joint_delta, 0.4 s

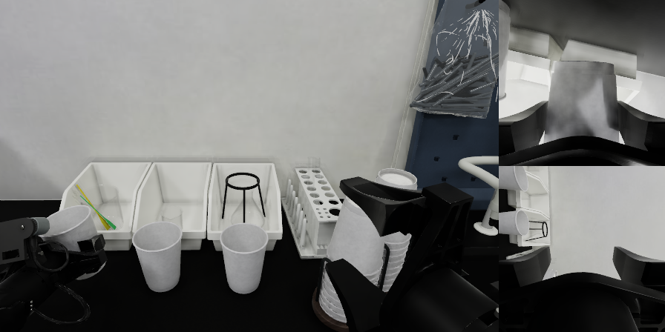R joints 40 68 -36 39 -32 58, 326 -113 309, 93 36 1, -1 -1 100, 84. L joints -3 123 -65 1 -39 -14, 569 267 98, 97 -7 -23, 1 97 -23, 74. Camera 96 -13 488, 90 -4 -44, -4 -100 2

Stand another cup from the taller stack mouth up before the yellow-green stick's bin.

R499504501498503500501 L513555471480469612497
